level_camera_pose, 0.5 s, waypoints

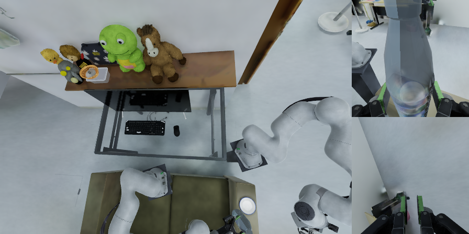R 640 1029 -312, 61 71 -34, -62 70 34, 20. L 241 1094 -360, 87 33 36, 37 1 -93, 72. Camera 1332, -14 94 29, 99 15 0
R660757172561571466438570534020 L560774160587533536537501407072

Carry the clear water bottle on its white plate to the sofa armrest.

R661757172562571467438571534020 L560774160587533536538502407033
